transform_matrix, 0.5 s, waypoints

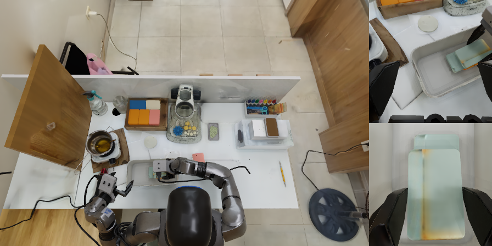R 206 122 46, -8 54 -84, 100 7 -5, 54. L 158 271 185, 72 -34 -60, -37 -92 8, 82. Camera 67 27 1037, 37 -1 -93, 1 -100 1
right matrix: -0.036 0.996 -0.079 0.206 0.837 0.074 0.543 0.122 0.546 -0.046 -0.836 0.046; gripper: 0.054
left matrix: 0.582 -0.373 0.723 0.158 -0.166 -0.925 -0.343 0.271 0.796 0.080 -0.600 0.185; gripper: 0.082

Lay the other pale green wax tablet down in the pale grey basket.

right matrix: -0.036 0.998 -0.043 0.206 0.769 0.055 0.637 0.133 0.639 -0.010 -0.769 0.048; gripper: 0.044
left matrix: 0.582 -0.372 0.723 0.158 -0.166 -0.925 -0.342 0.272 0.796 0.079 -0.600 0.185
